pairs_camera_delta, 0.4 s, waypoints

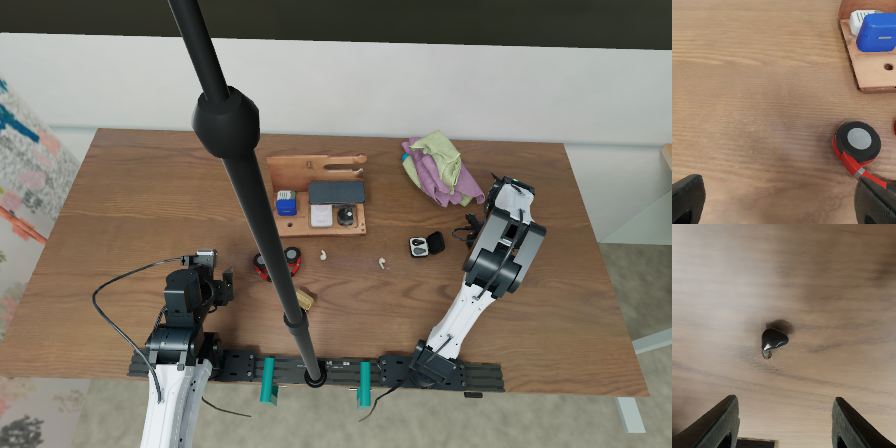R 389 110 1017, 4 75 65, 99 -10 6, 43. L -289 113 915, 1 -44 90, 100 3 0, 72. Camera 1001, 1 -49 -87

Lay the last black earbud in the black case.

R: position x=-4 y=+5 z=+2 rotation rx=+0.0 ry=+0.0 rz=+2.0 grip=+1 | L: position x=+0 y=+0 z=+0 grip=+1
